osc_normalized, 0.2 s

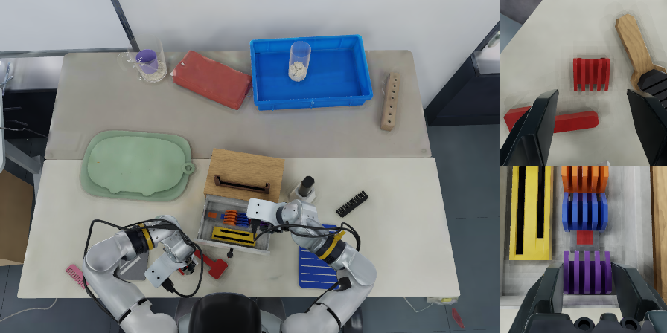R 282 -67 82, 8 49 -87, 99 -17 0, 35. L 173 147 56, -12 12 -99, 70 71 1, 52. Camera 56 -44 1085, 35 1 -94, 1 -100 -1

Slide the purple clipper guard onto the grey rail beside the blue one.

[0.003, 0.013, -0.012, 0.000, 0.000, 0.000, 1.00, 0.000, 0.000, 0.000, 0.000, 0.000, 0.000, -0.27]
